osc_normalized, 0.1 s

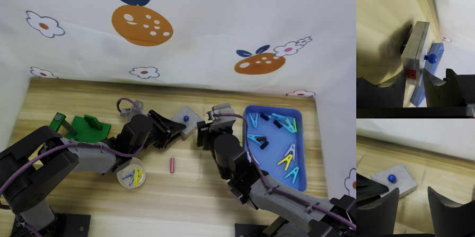R 307 -111 100, 90 30 -31, 31 -95 -3, 47. L 302 -33 44, 64 -59 -49, 37 -32 87, 27. Camera 8 -34 862, 37 1 -93, 5 -100 1

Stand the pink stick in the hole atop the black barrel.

[0.000, 0.000, 0.000, 0.000, 0.000, 0.000, -0.07, -0.002, -0.001, 0.007, 0.000, 0.000, 0.000, 1.00]
